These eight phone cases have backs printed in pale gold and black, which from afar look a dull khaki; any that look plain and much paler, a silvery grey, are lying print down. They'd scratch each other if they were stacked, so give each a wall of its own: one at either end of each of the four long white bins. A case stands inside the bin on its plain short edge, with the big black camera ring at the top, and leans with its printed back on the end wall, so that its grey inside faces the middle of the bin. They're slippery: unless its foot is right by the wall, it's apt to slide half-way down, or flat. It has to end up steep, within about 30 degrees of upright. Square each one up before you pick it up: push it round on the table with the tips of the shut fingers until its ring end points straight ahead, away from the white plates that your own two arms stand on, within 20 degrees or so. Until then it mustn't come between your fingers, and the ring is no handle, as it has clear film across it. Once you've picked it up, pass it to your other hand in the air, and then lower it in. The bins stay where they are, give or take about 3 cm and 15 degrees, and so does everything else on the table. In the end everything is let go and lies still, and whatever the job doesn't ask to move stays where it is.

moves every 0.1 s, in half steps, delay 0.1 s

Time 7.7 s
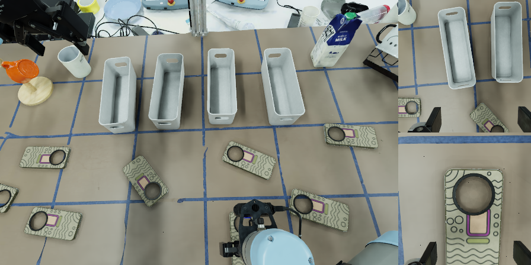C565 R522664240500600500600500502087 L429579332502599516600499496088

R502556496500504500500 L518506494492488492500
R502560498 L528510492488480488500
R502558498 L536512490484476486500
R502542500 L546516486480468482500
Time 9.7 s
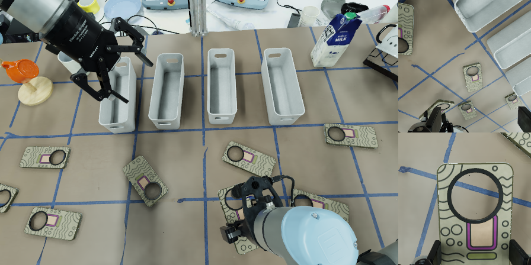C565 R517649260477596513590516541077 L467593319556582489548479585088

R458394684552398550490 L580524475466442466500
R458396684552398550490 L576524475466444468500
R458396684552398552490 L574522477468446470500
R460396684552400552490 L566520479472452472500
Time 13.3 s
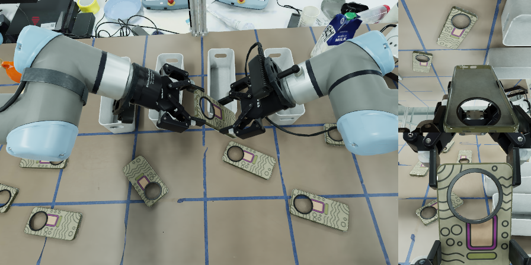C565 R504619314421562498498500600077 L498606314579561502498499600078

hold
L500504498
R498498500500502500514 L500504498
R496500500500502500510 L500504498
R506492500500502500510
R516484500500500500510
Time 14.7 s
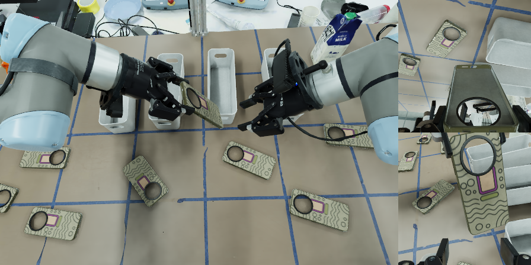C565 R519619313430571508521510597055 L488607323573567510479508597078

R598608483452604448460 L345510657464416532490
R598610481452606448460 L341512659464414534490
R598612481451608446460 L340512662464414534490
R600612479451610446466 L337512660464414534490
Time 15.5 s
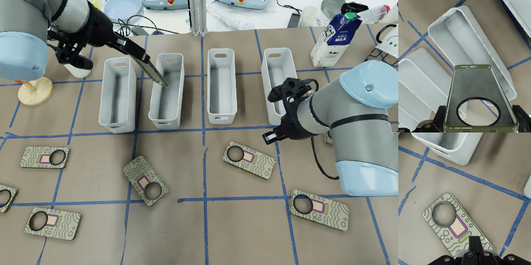C565 R543647308482598511594513532000 L449610363534591526416516552078

R560568485472566466500 L339512656464414534490
R544550490478550474500 L341512651464416534490
R528532494486532482500 L355510637468424532490
R516518496492518490500 L371510623470432528490
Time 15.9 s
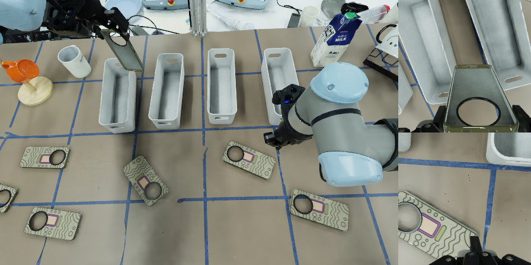C565 R550654307497600503600503507000 L433611380515597521403510522078

R508510498496510494500 L399508595478446522490
R504504498 L423508571482460516490
L448506544488474510490
L468504526494484506490
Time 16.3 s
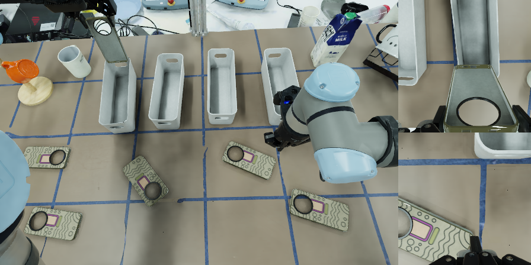C565 R551656306500600500600500501000 L419612393500599512400501496078

L482504514496492504490
L490502506
L494502504
L496502502
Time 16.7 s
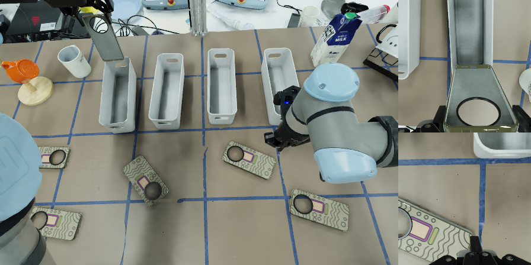C565 R551656306500600500600500501000 L417612394498599511400499493078

L496502502
L498502502
hold
hold
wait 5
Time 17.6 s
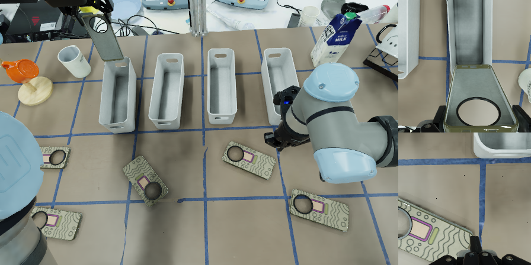C565 R551656306500600500600500501000 L417612395498599510400499492078

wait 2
R500512508 L500512498502498500490
R500524516 L502524496504498500490
R500558524 L502554496
R498588530 L502574496
R500592524 L502594498
R500590516 L502608498
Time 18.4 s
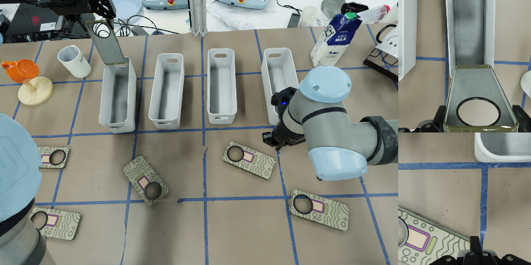C565 R551662309500600500600500501000 L417618394498599511400499491078

R496566494 L502610498
R494542478 L502612498
R488524456 L502596498
R481512438 L502578498
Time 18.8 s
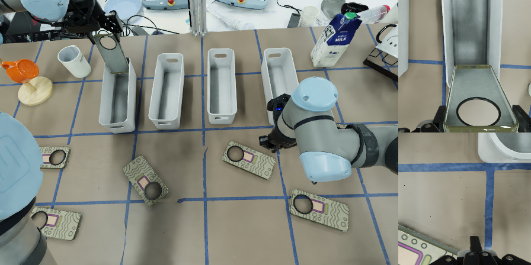C565 R551671309500600500600500501000 L417633394498599512400499491078

R473506422 L502554498
R467500410 L502534498
R455500398 L502520500500500500514
R445500389 L502512500500500500511
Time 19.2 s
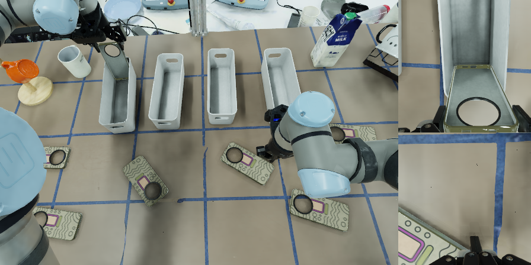C565 R547671299500600500600500501000 L417639394498599512400499491078

R431500387 L502506500500500500511
R419500387 L502504500500500500511
R407500395 L502490498500500500510
R397500403 L502478496
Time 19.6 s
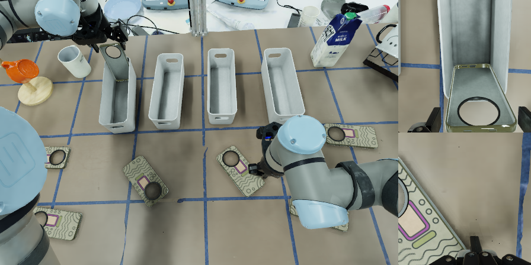C565 R539671286500600500600500501000 L417639394498599512400499491088

R395500419 L504444490
R397498433 L504412488
R420496451 L504382478
R442494467 L504366470
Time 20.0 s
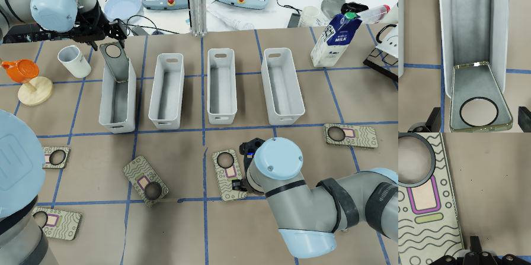C565 R528671278500600500600500501000 L417635393498599511400499491088

R468472482 L504380470
R484452492 L504398472
R480444512500500500540 L504428480
R470444530500500500540 L502454488
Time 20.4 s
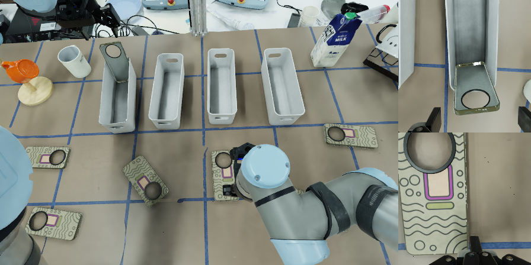C565 R522669275500600500600500501000 L417621390498599511400499491088

R449460556500500500540 L502472494
R431478575500500500540 L502482496
R433490573500500500540 L500488498
R441500565500500500540 L500490498
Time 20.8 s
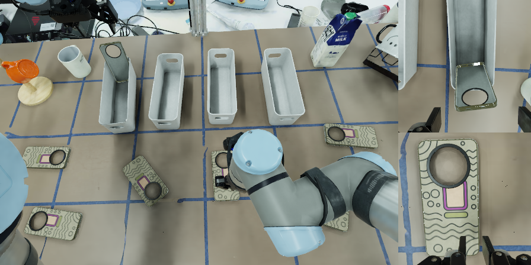C565 R516663282500600500600500501039 L418618389498599511400499491088

R458502544500500500540 L500492500
R474502526500500500540 L500492500
R486502514500500500540 L500492500
R492500506500500500534 L500492500
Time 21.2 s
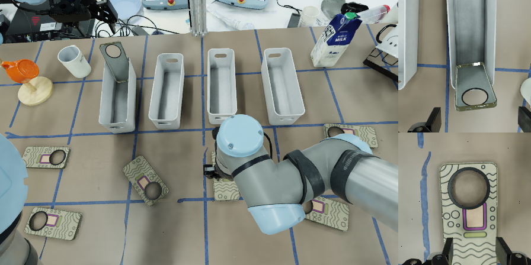C565 R512663287500600500600500501061 L418617389498599512400499491088

R496500502500500500518 L500494500
R498500500500500500508 L500494500
R500500500500500500506 L500494500
L500496500
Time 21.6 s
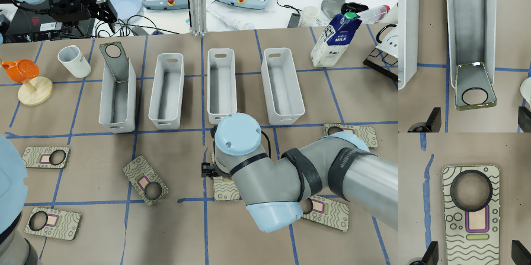C565 R511663287500600500600500501087 L418617389498599512400499491088

hold
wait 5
R500512502 L504500496
R500524504500498500500 L508500492498496498500
R500544504 L518498480496490494500
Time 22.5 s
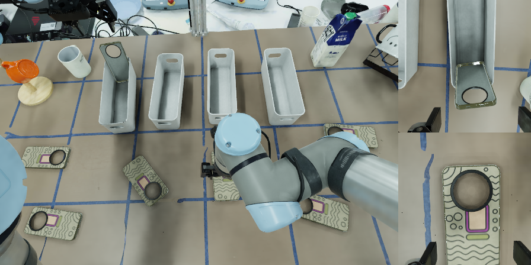C565 R511664287500600500600500501087 L418616389498599512400499491088

R500560504500496500500 L528496470494486492500
R500562504 L542492454490478486500
R500560502 L551490442486470484500
R502544500 L565486425482462478500
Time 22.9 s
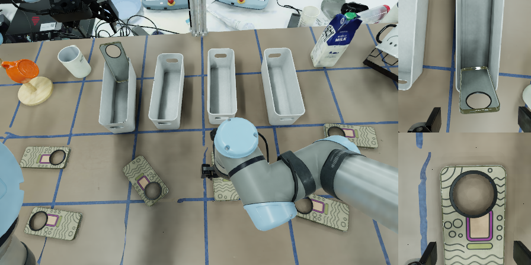C565 R511670288500600500600500503087 L420616386500600510401502486088

R502530500 L577482411478454476500
R502516500500498500460 L587480401476450472500
R500506500500500500460 L593478393474446470500
R500500500500500500460 L597478391472444470500
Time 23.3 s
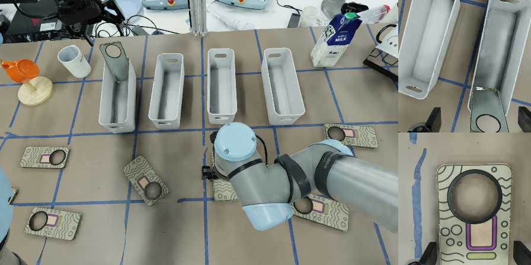C565 R511674288500600500600500503087 L429613376509600503406509468088

L599478389472442470500
R500486500500500500460 L601476387472442470500
R500474500500500500460 L601476387472442468500
R500440502500496502460 L601476387472442468500
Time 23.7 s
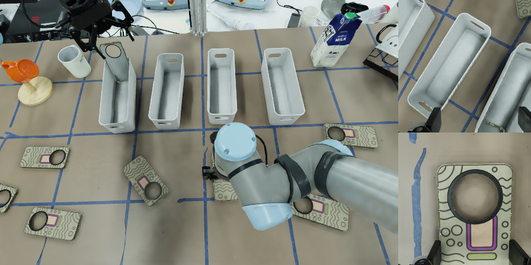C565 R511673288500600500600500503077 L442610362524597495419516443088

R498408508504492504460 L601476387470442468500
R494380522512468514490 L601476387470442468500
R490364536522446524490 L601476387470442468500
R486362552532420534490 L601476387472442468500
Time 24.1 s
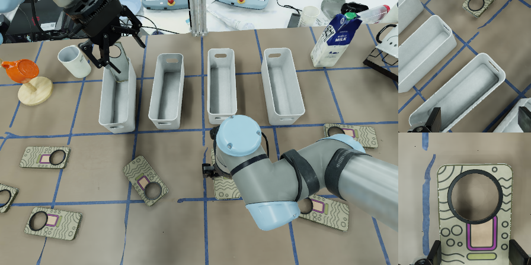C565 R511662289497600503599503510077 L454607348538592491438518423088

R483366562540402542490 L601476389472442468500
R483374568546390548490 L601476389472442468500
R481378572548384550490 L601476389472442468500
R481380574550382552490 L599476391472442470500
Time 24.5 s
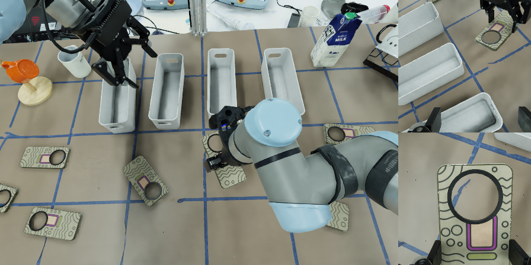C565 R508647297476596512585515550077 L466604335552585492461515409088

R481380574552380552490 L597476393472444470500
R481380574552382552490 L591478399474448472500
R483380574552382552490 L583480407476452474500
R485390568548394548490 L571484421480460478500
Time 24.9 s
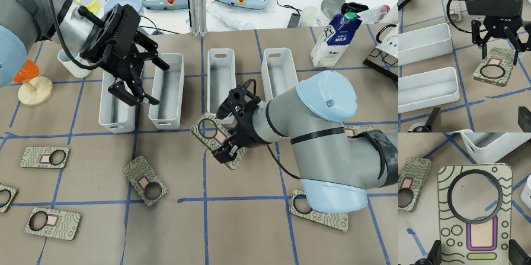C565 R506633305449585512546515588077 L478601323563577496484508402088

R487400562542404544490 L559486433482466480500
R490422548534426536490 L546490450486474486500
R492440536526444528490 L534492462490480488500
R494462524516464518490 L522496476494488492500
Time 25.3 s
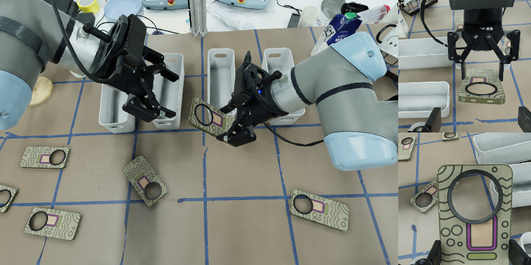C565 R504623311434575503511506599077 L484599316569573500497502400088

R496478514510480510490 L512498486496492496500
R498488508506490506490 L506500492
R500494504502494502490 L504502496
R500496502 L502502498
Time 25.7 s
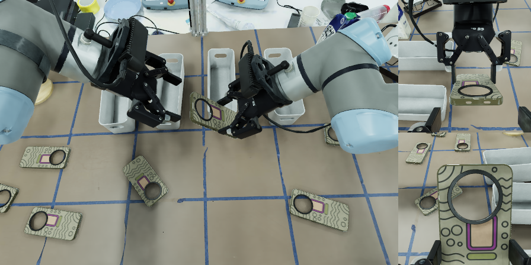C565 R504620314429571499499500600077 L486599314570571501502500400088

hold
hold
hold
hold
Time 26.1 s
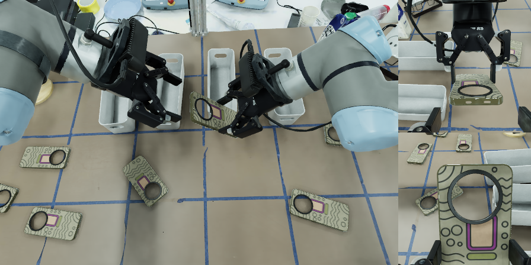C565 R504619314429571499498500600077 L486599314570571501502500400088

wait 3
L506508500
L512514502
L528530502
L540542504500500498500
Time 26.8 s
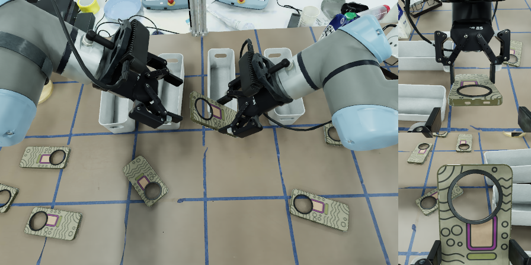C565 R504619314430571498498500600077 L487599313570571501502500400088

L550552504
L556558503
L552552502
L544544502
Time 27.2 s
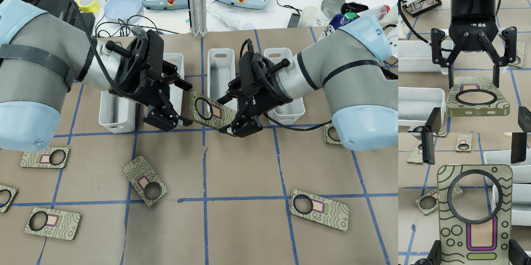C565 R504619314430571499498500600077 L493606314571571501502500400088

L528528500500500500460
L512512500500500500460
L502504500500500500460
hold
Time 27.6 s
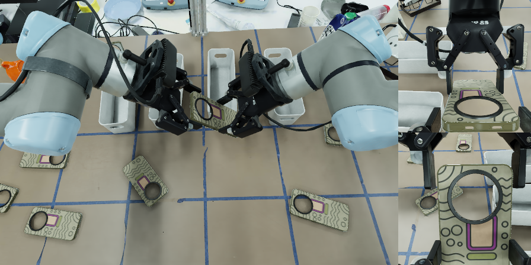C565 R504619314430571498498500600077 L496609314571570502502500400083

L498500500498500500460
L498500500498500500460
R500500502500500500514 L500500500500500500460
R498500502502500500510
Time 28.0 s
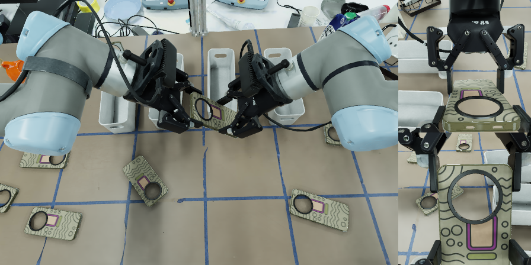C565 R504619314430571498498501600077 L496609314571570501502500400078

R508492502502500500510
R518482502502500500510
R544466496498506498510 L490500502502504502490
R568450489496510496500 L480500504504510506490
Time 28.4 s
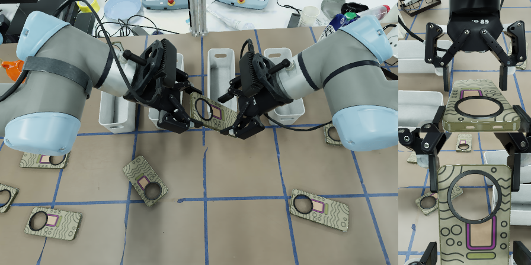C565 R505619314430571499498500600087 L496609314571570502502500400078

R584468467490526490460 L454502510512524514490
R593492445484540484460 L428502517518536520490
R599532413476562474460 L394506525528556532490
R605566389468578466490 L364508531534572540490
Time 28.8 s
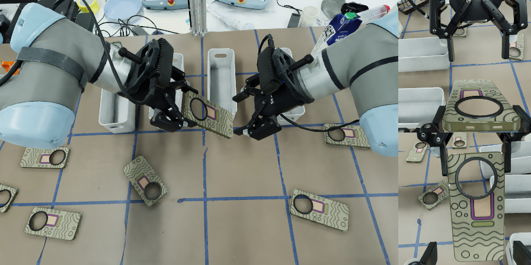C565 R514615310432573502507504600083 L491609315568574499493504400078

R609588371464592462460 L342508535540586546490
R613602361462600458460 L326508538544594552490
R615608355460604456460 L318508540547598554490
R615612351460606456460 L312508542547600556490
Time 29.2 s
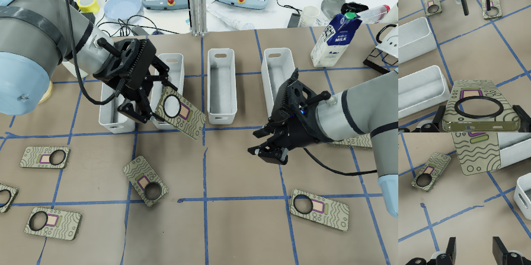C565 R526624296447584512543514589045 L474610319551586493460516410078

R615614351460606456460 L310508544547602556490
R617614349460606454466 L308508546547602556490
R615612349460606454482 L310508546547600556490
R615610349460606454492 L314506546547600556490
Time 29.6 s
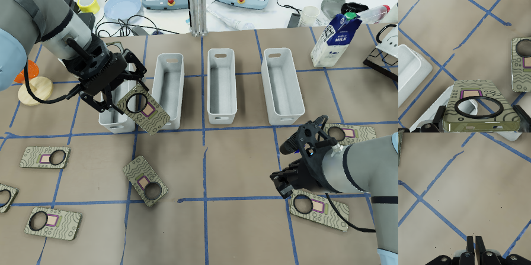C565 R540638278470594515579516559007 L452612324527596495423518438078

R605600359462596458494 L332502542542590550490
R595592371466588462500 L348502535538580546490
R573572399474568470500 L382500527530562536490
R555554423480552478500 L410500521522546526490
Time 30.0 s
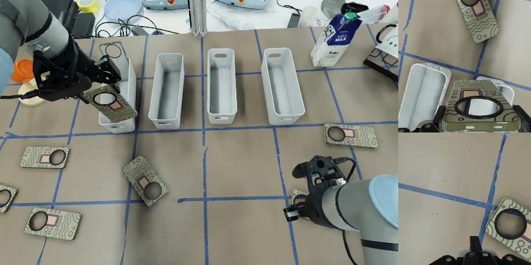C565 R553651261492599507598507520000 L432613329506600507404508475078

R536534450488532486500 L442500513514530518490
R522520470492520492500 L464500508508518510490
R512510484496510496500 L480498504504510506490
R506504492498506498500 L490498502
